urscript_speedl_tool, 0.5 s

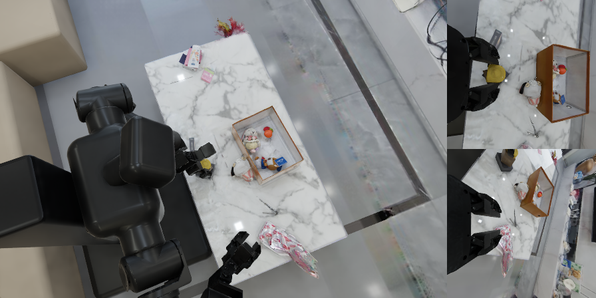R 115 1272 4, 49 70 51, 72 -1 -69, 36. L -75 1353 322, 34 92 19, 46 1 -89, 51. Camera 1457, 0 96 28, 100 0 0

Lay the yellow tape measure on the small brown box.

speedl(in_tool([0.000, 0.000, 0.000, 0.00, 0.00, 0.00]), a=5) # right
rq_move(140) # right
speedl(in_tool([0.001, 0.000, -0.001, -0.01, 0.00, 0.01]), a=5) # left
rq_move(53) # left
